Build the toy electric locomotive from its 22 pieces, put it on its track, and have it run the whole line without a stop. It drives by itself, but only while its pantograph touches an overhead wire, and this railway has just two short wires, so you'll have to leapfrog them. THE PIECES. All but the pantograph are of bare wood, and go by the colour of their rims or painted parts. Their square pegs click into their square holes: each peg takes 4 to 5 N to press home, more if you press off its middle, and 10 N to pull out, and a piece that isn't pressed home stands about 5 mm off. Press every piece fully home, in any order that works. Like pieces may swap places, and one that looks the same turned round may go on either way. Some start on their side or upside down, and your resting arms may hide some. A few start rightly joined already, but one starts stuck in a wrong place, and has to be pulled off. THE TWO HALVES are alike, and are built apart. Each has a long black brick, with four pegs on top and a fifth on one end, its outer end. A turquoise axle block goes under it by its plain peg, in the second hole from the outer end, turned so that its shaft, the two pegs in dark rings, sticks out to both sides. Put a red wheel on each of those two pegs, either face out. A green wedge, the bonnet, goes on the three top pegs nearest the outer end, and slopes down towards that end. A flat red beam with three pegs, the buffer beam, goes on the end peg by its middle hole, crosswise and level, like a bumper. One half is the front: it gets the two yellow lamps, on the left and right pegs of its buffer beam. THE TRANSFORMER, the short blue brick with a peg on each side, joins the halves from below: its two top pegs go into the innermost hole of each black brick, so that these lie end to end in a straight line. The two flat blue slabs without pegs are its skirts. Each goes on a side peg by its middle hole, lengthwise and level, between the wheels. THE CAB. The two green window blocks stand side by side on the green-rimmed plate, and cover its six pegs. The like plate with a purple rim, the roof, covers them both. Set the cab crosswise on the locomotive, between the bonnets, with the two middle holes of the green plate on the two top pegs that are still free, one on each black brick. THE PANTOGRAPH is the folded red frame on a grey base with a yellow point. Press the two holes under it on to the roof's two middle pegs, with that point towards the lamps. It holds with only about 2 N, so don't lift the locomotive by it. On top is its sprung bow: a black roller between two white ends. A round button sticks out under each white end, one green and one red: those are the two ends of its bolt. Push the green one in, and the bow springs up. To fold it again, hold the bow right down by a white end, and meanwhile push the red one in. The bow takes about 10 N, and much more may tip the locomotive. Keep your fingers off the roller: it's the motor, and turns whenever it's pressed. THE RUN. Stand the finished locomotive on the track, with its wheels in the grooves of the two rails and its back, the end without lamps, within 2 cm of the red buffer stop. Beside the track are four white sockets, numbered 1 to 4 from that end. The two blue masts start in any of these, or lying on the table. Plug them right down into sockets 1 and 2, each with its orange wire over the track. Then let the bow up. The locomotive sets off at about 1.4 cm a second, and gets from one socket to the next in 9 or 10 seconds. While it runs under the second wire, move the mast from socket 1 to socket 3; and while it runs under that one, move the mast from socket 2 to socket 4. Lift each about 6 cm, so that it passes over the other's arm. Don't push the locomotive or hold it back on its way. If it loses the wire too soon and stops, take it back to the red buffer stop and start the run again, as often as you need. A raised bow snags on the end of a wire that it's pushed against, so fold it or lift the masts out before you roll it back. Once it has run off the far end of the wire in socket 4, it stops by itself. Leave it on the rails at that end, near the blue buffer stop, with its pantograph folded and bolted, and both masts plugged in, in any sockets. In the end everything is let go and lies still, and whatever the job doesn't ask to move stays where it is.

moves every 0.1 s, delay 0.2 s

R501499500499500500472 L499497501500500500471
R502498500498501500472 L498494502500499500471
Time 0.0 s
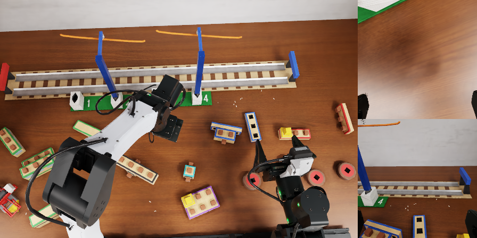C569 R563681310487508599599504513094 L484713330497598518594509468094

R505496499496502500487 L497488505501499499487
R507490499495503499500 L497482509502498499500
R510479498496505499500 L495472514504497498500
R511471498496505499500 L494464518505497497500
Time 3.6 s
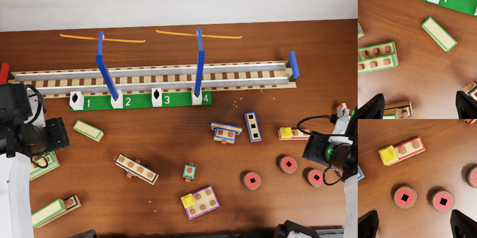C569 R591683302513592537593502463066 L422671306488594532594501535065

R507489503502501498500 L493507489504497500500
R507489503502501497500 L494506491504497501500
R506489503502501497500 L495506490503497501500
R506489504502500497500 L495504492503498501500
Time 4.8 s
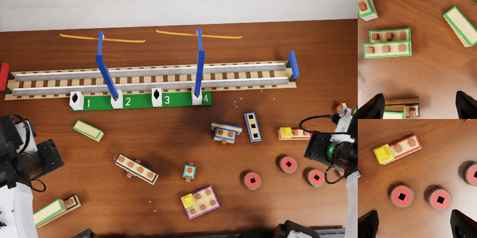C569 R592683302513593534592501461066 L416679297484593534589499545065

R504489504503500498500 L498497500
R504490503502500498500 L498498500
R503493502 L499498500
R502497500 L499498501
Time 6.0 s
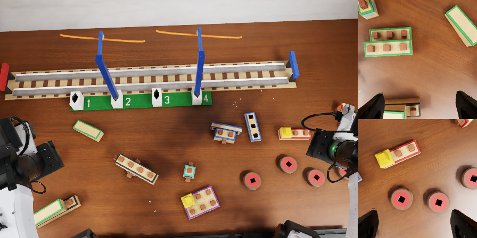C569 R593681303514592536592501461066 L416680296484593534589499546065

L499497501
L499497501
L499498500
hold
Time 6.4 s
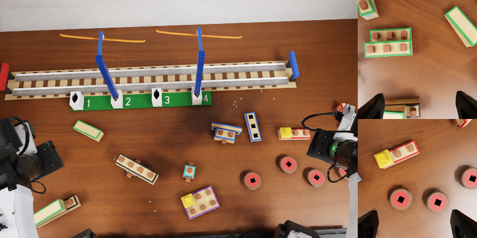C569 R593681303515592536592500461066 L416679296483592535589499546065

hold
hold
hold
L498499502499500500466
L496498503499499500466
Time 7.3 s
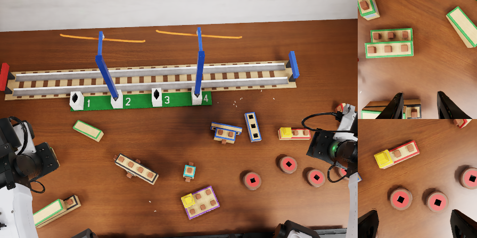C569 R593681303515592536592500461066 L415680297484593533589499547032

L471489524495495498500
L467492526494495497500
L473494521496496498500
L472498519496496498500
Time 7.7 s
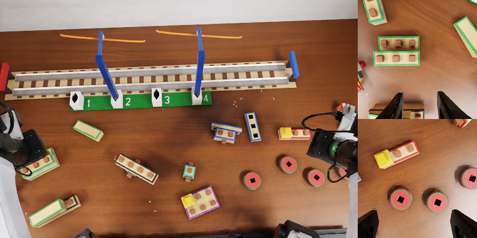C569 R593681303515592536592500461066 L408678303486595526586499551032

L470500520495496497500
L464502524494495497500
L464509522494495496500
L463511521495495496500
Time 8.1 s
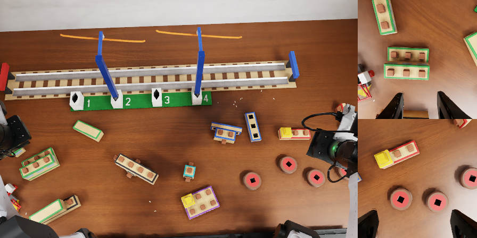C569 R593681303515592536592500461066 L398679309489598519583499556032

L462513519494495496500
L464517517494495496500
L464521516495495496500
L466522513495495496500
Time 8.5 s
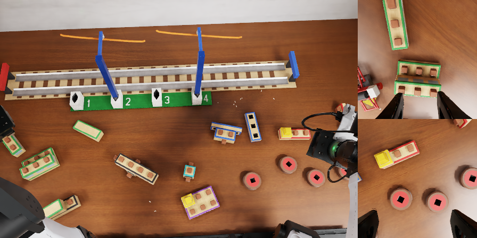C569 R593681303515592536592500461066 L386684315493599511579499561032

L468523511495496496500
L473522509496497496500
L477520507496497497500
L484514505498498498500
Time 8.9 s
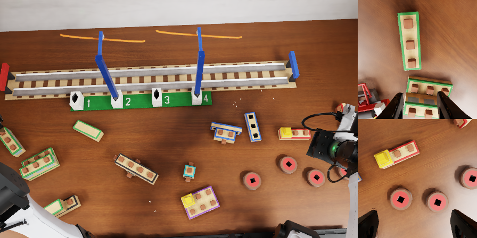C569 R593681303515592536592500461066 L375692319498600505576499565032

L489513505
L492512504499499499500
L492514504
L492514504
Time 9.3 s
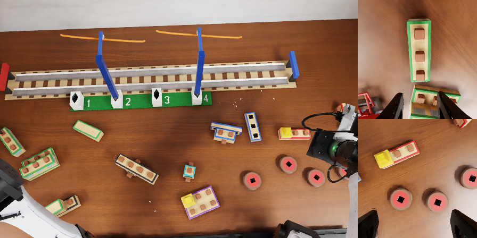C569 R593681303515592536592500461066 L371697319501600502574498567032

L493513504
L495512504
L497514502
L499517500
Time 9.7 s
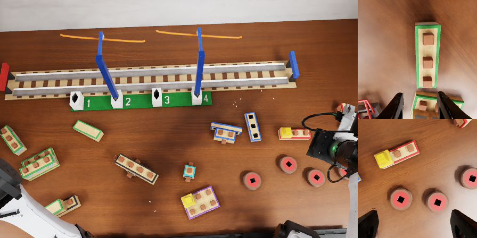C569 R593681303515592536592500461066 L369699320500600502574498567032

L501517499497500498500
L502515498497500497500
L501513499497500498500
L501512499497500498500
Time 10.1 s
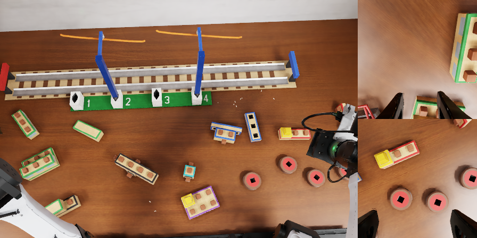C569 R593681303515592536592500461066 L368701320499600503574498567032

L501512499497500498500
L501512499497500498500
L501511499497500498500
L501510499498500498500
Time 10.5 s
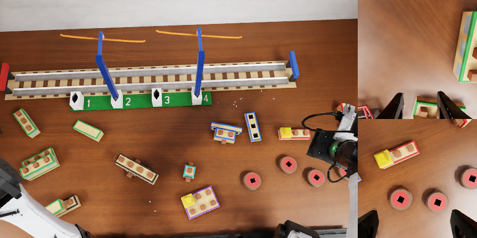C569 R593681303515592536592500461066 L368701320500600503574498567032

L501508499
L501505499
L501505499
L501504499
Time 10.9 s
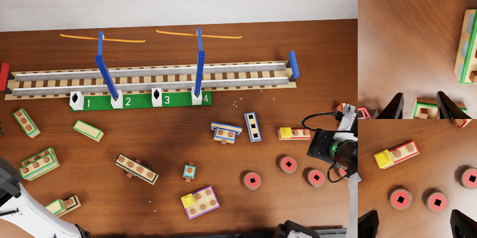C569 R593681303515592536592500461066 L368703320501600502574498567032

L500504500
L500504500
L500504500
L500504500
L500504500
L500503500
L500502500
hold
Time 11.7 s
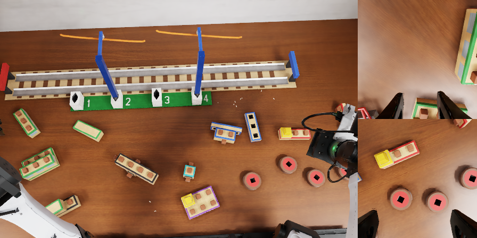C569 R593681303515592536592500461066 L369704320501600501574498567032

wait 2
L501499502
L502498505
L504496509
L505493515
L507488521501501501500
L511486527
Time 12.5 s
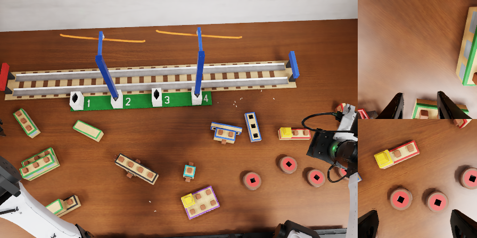C569 R593681303515592536592500461066 L369705320502600500574498567032

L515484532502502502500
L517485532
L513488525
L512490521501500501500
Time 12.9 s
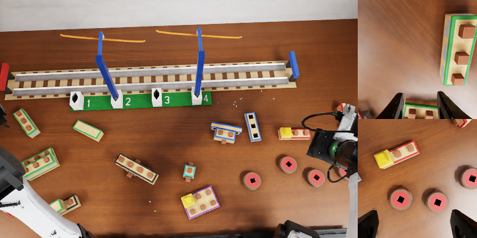C569 R593681303515592536592500461066 L372702327502600500576498565032

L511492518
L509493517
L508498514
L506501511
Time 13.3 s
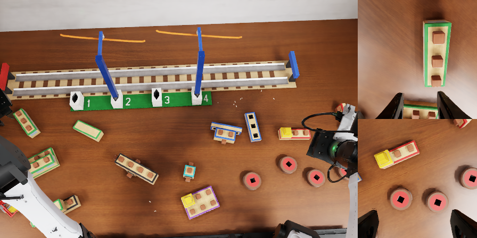C569 R593681303515592536592500461066 L376700332502600499577499563032

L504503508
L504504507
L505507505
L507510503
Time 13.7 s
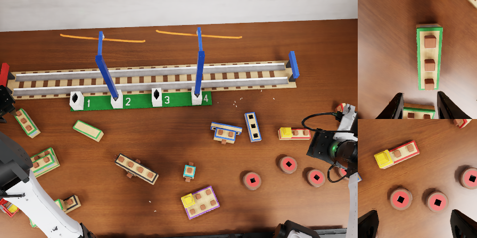C569 R593681303515592536592500461066 L376700334502600500577499564032

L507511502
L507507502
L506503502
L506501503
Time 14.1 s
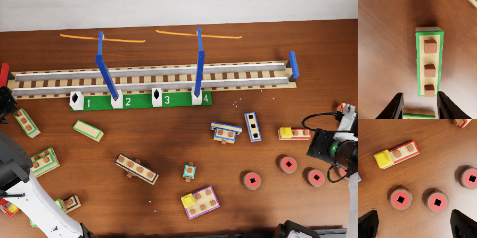C569 R593681303515592536592500461066 L376703335502600500577499564032

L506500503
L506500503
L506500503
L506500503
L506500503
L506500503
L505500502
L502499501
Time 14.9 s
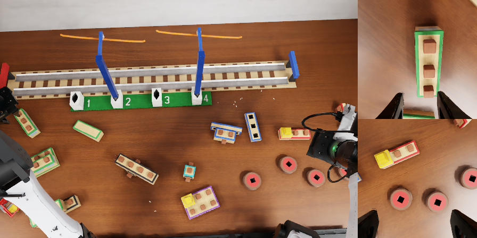C569 R593681303515592536592500461066 L377704335502600500577499564032

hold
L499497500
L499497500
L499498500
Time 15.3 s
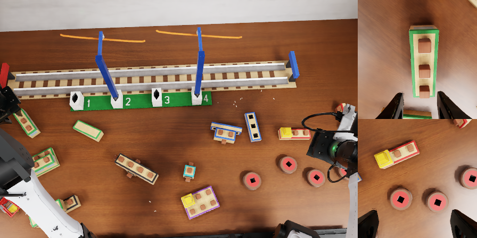C569 R593681303515592536592500461066 L378704335502600500577499564032

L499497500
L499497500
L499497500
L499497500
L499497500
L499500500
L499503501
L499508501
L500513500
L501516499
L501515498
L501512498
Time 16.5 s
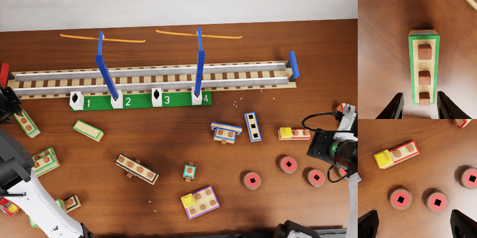C569 R593681303515592536592500461066 L378707336501600501577498564032

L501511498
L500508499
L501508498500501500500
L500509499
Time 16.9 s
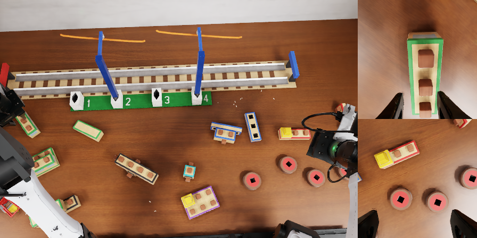C569 R593681303515592536592500461066 L378711336502600501577498564032

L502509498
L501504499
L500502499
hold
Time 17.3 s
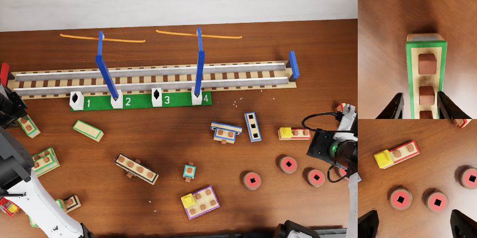C569 R593681303515592536592500461066 L378714336502600501577498564032

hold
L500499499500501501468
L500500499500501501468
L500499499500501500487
